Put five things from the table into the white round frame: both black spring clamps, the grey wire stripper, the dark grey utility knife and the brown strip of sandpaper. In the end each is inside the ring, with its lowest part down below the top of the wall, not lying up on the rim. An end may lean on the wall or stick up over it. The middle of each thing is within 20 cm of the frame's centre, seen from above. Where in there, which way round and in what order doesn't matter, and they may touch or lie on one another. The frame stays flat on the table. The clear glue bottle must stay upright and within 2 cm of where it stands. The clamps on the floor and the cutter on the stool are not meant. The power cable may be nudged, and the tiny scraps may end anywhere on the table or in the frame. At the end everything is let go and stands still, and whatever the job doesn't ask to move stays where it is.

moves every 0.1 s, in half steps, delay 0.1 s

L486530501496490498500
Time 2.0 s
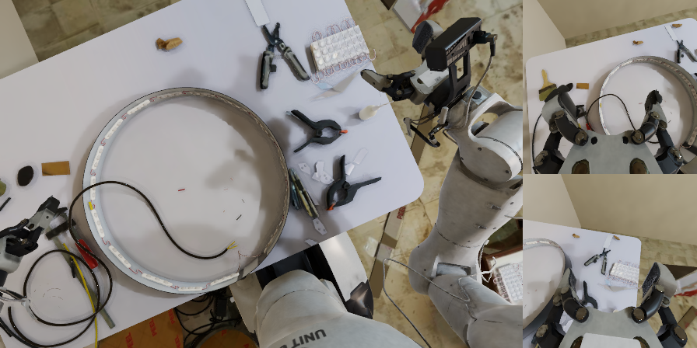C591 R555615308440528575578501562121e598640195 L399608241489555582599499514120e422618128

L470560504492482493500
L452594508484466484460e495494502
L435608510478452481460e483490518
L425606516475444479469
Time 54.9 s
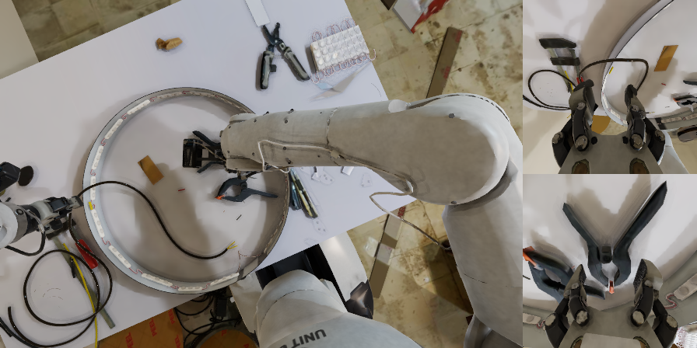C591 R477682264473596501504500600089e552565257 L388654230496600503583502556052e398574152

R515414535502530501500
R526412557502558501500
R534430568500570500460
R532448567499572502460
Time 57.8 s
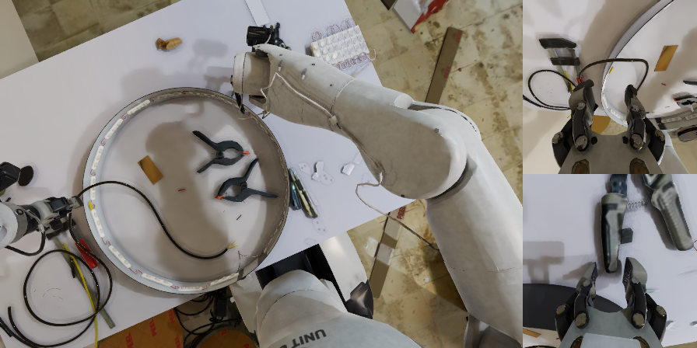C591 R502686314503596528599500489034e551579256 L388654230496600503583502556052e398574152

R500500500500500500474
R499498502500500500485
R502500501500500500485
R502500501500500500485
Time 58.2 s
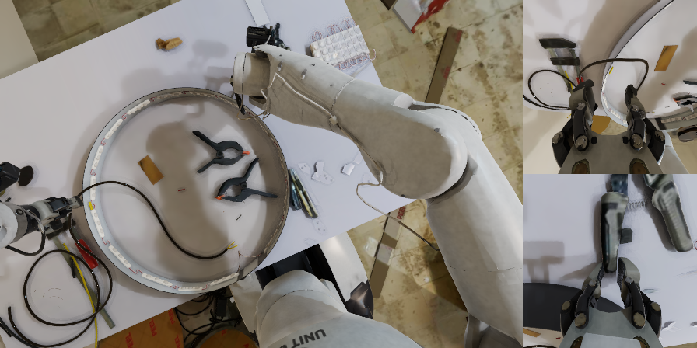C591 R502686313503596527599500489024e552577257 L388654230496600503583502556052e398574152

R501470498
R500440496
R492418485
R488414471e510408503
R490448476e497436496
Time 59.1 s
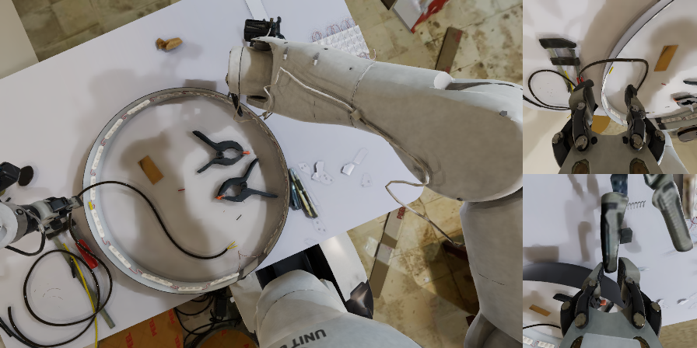C591 R502671309503596527599500489024e555562258 L388654230496600503583502556052e398574152

hold
R491474470500490500490
R484450441500482500490
R469440401500464500490
R463444380500448500490e496404470
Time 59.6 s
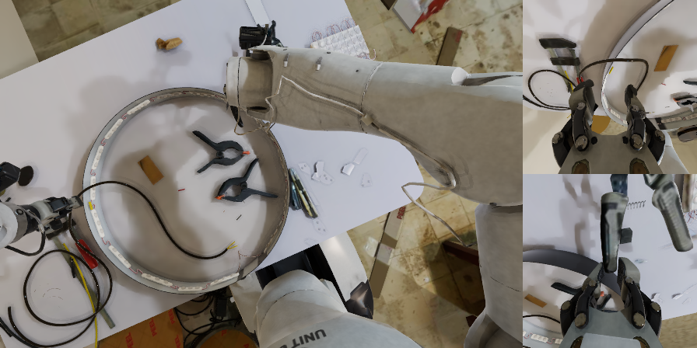C591 R499663299500596528600499502024e556554256 L388654230496600503583502556052e398574152

R455460360499436502490e483412464
R462472364501432498490
R462490361501428498490
R455498357500424500490
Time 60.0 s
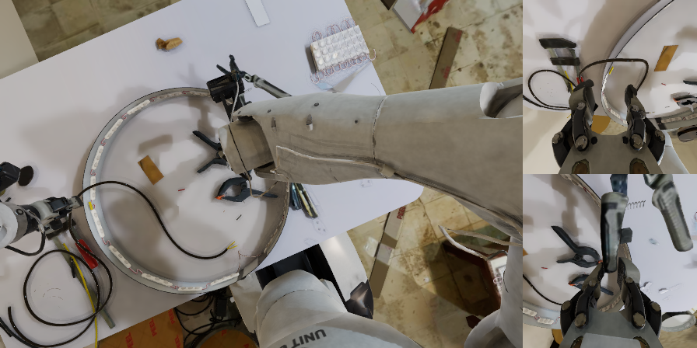C591 R490658271487596525588500548024e552541250 L388654230496600503583502556052e398574152

R453510356498426499490
R452516358498430499490
R450530361500438500490
R451542364500444500490e444542486
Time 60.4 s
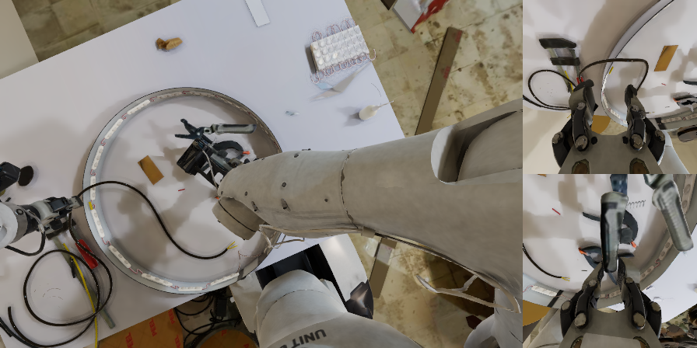C591 R480661244477596516554499584024e543541245 L388654230496600503583502556052e398574152

R452564374498464499490e445576497
R456580380496482498490
R466580416496490500490
R478576445e470588500
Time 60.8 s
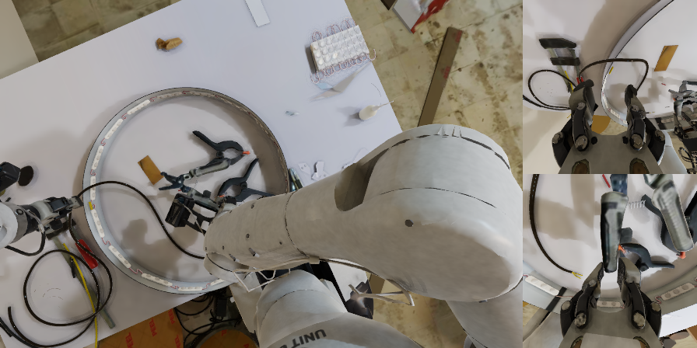C591 R472675222474596511538500593024e533553242 L388654230496600503583502556052e398574152

R491558484e493574510
R499544486
R500524496500502500517
R498512499500502500517
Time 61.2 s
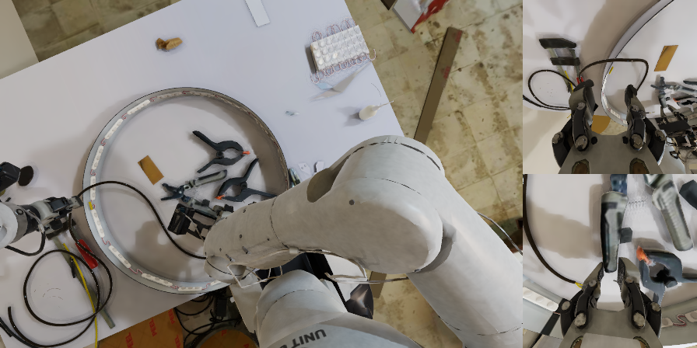C591 R470684220474596511538500592026e530563242 L388654230496600503583502556052e398574152

R499504497500500500513
R502502496
R502502496
R502502496
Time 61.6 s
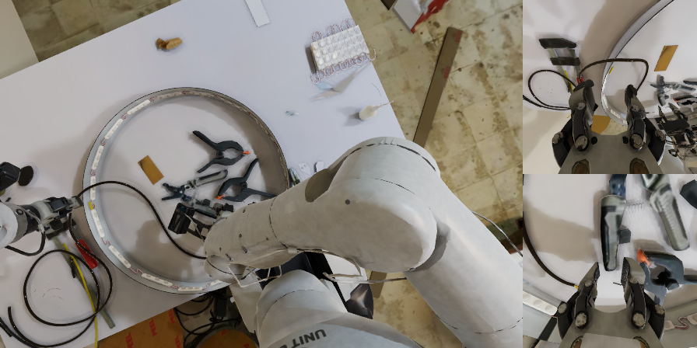C591 R470684220474596511538500592039e531562243 L388654230496600503583502556052e398574152

R502502496
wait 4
R516466504
R530432507498502499500
R564408516498518499500
R596402520497534496500
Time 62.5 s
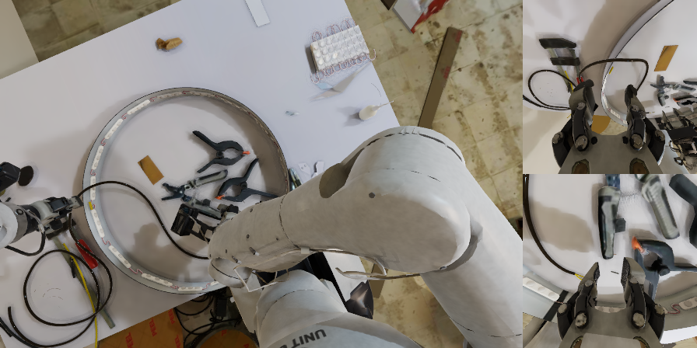C591 R478674221476596512543499590039e538557247 L388654230496600503583502556052e398574152

R623418517496544495500
R629434513495550497500
R643462505493552496500e611480539
R645480501493554496500e599474522
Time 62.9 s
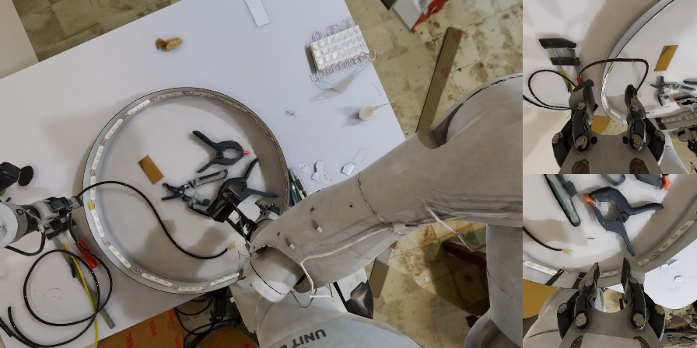C591 R504661224484598516572500570039e558550256 L388654230496600503583502556052e398574152

R647516502494548494500
R641542499496542495500
R612562490496526495500e522520510
R580568487496512495500e488526505
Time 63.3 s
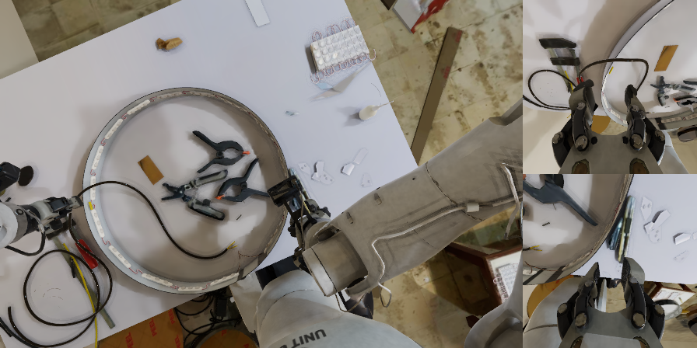C591 R530668224491598516589501546039e571551260 L388654230496600503583502556052e398574152

R540542497
R517516498
hold
hold
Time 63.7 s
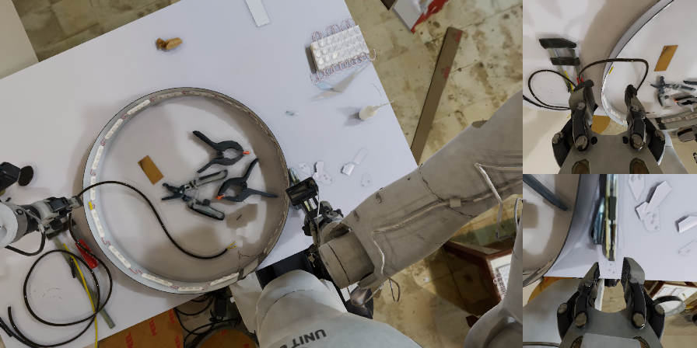C591 R535673223493599516589499545039e569555261 L388654230496600503583502556052e398574152

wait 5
R500524500500496500500
R501550498500494500500
R507558495
R505552496
R504536497e466520495
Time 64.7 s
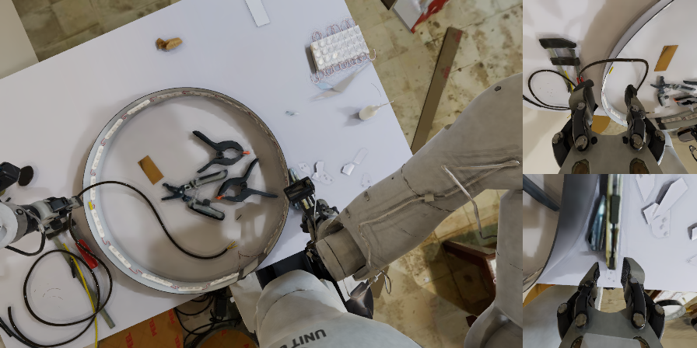C591 R535683224492598516588500547039e566560261 L388654230496600503583502556052e398574152

R502526496e465506493
R504512500
R503506499
R501502498500500500467
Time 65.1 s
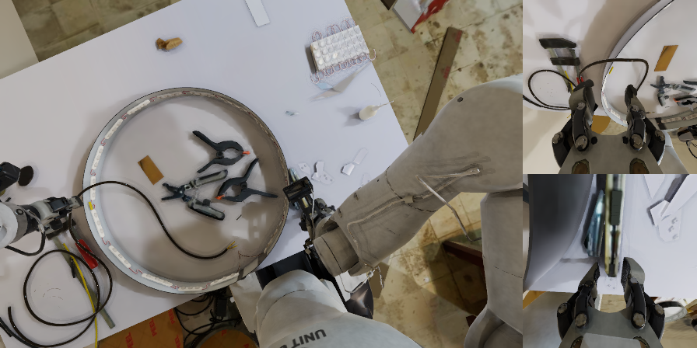C591 R535686224492598516588499548039e562562260 L388654230496600503583502556052e398574152

R501500498500500500467
R501500498500500500478
R501500498500500500485
R501500498500500500485
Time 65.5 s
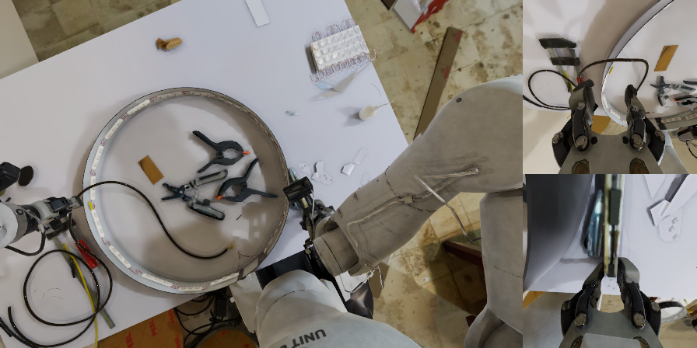C591 R535686224492598516588500548022e562562260 L388654230496600503583502556052e398574152

R501500498500500500485
R504470505
R506442510
R504422530500498500490
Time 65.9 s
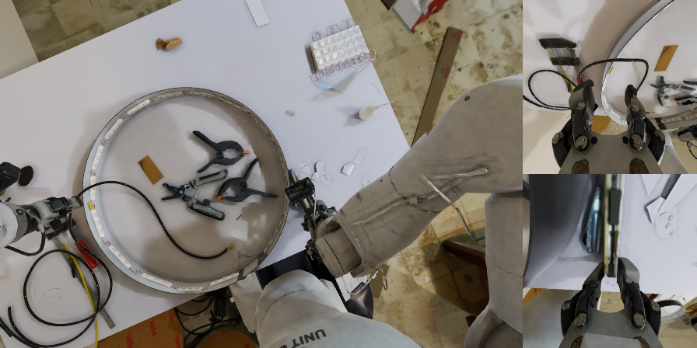C591 R537681224493599515588499548022e565557260 L388654230496600503583502556052e398574152

R504418543502496501490
R498448538
R497480519
R501496503
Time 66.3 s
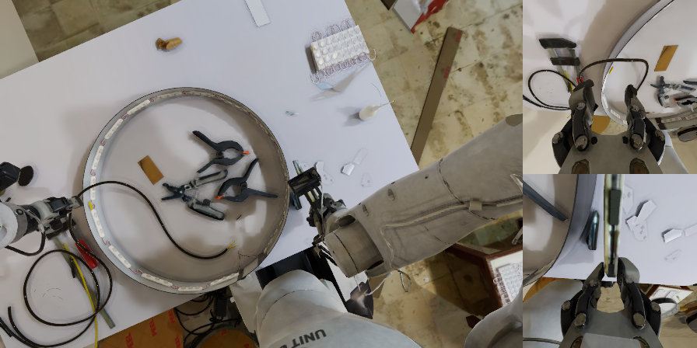C591 R537671229492598516587499549022e571545258 L388654230496600503583502556052e398574152

hold
hold
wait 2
R491472525500492500490
R483444548500486500490
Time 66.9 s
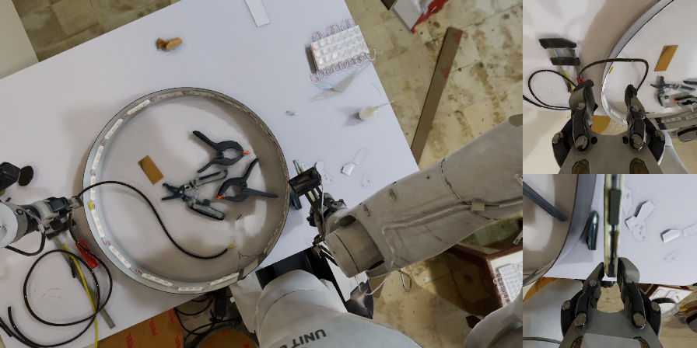C591 R537669229493599514586499551022e572542257 L388654230496600503583502556052e398574152

R444436554504482502490
R413444539504476502490
R377466497503466504490
R362484464503462504490
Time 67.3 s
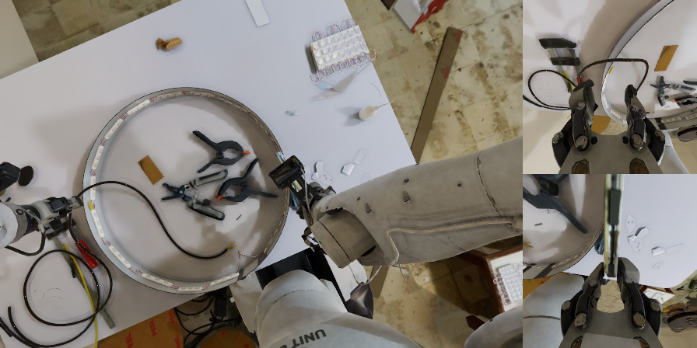C591 R523659236490599514576499565022e567534251 L388654230496600503583502556052e398574152

R366516428501462503490
R378536411499464502490
R406570406497472501490
R429592414497480501490
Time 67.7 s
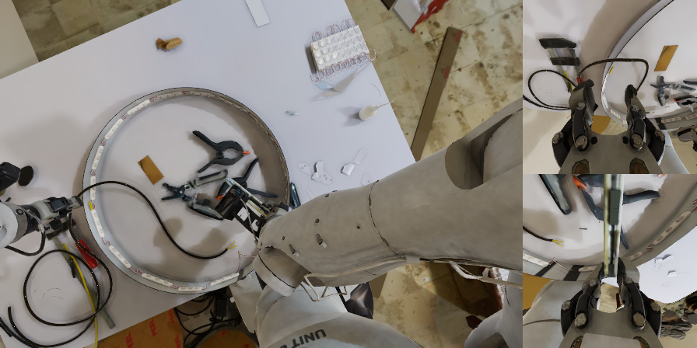C591 R499665221486598511558499581022e547541247 L388654230496600503583502556052e398574152

R464596437498490499490
R485586465
R496562486
R498542492e491544504
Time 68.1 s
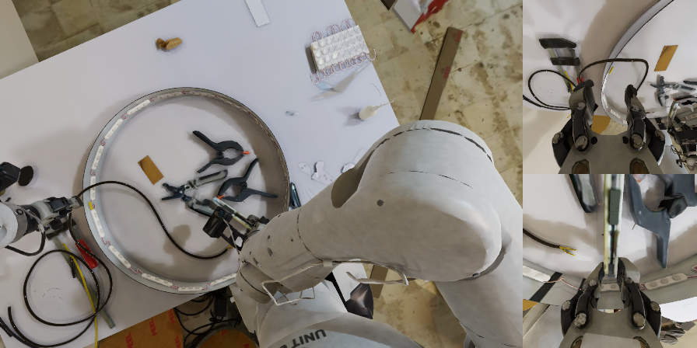C591 R494680213485598511555499584022e535554244 L388654230496600503583502556052e398574152

R500524496498500499516e499528506
R502512496498500499516
R501504498500500500513
hold
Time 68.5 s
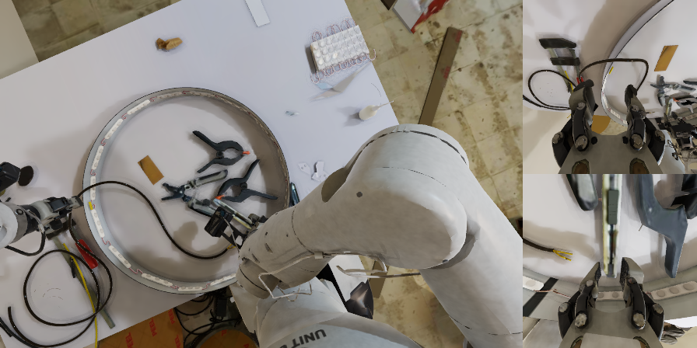C591 R494684213486598510554499584037e533559245 L388654230496600503583502556052e398574152

hold
hold
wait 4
R500468500
R502436501
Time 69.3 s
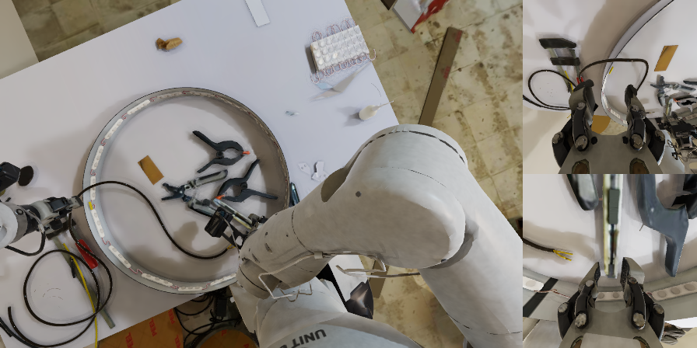C591 R494683213486599510555499584037e535556245 L388654230496600503583502556052e398574152

R503394511
R510370519
R511368538
R514376551
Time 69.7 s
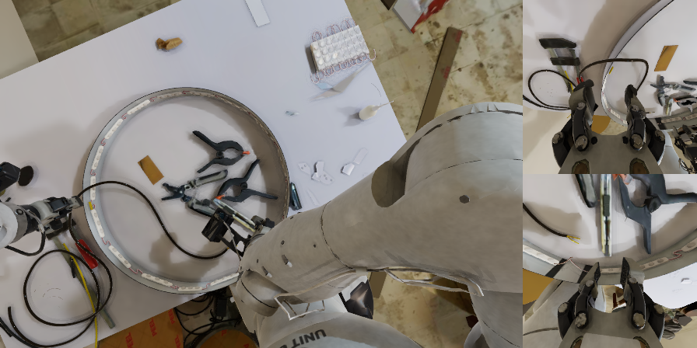C591 R497661216487599509555499584037e544541246 L388654230496600503583502556052e398574152

R501418562
R486456563e533450481
R473502554e492490489
R464530546
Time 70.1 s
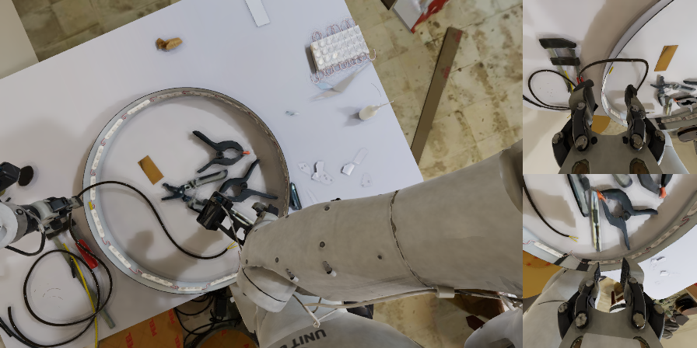C591 R496651227486598510555499584037e552531244 L388654230496600503583502556052e398574152

R476528519
R494510503
hold
hold
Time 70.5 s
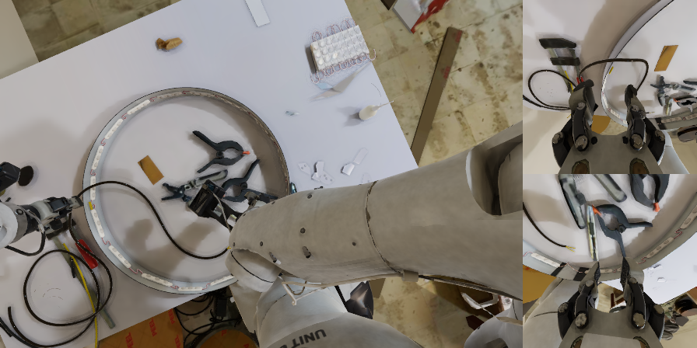C591 R493654229486598510555499584037e550532244 L388654230496600503583502556052e398574152

hold
hold
hold
hold
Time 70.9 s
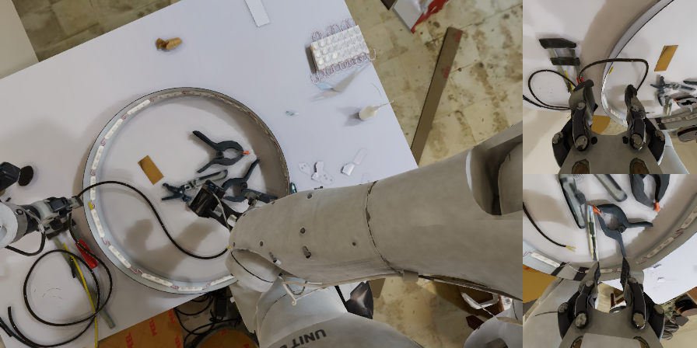C591 R493654229486598510555499584037e550532244 L388654230496600503583502556052e398574152

hold
hold
hold
hold
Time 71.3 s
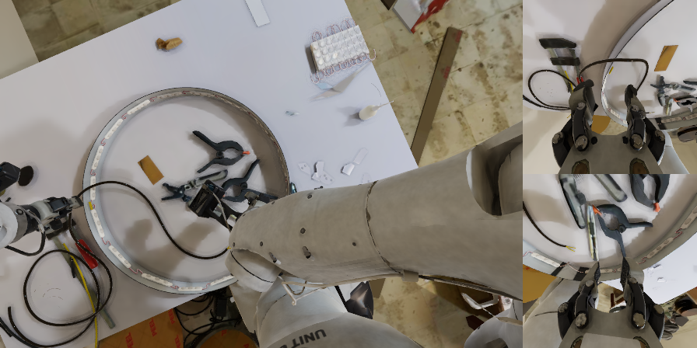C591 R493654229486598510555499584037e550532244 L388654230496600503583502556052e398574152

hold
hold
hold
hold
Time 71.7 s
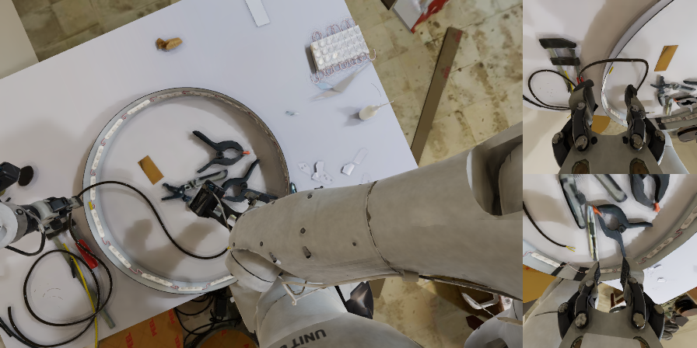C591 R493654229486598510555499584037e550532244 L388654230496600503583502556052e398574152

done
